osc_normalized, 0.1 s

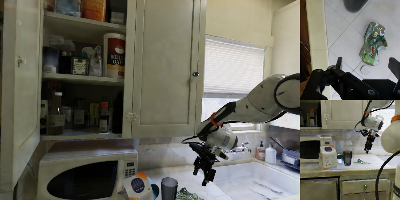R 590 -151 311, 19 28 -94, 93 -36 8, 88. Camera 90 512 746, 84 -55 -1, -55 -84 4

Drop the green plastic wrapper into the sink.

[0.022, -0.010, -0.013, 0.017, 0.006, -0.052, -1.00]
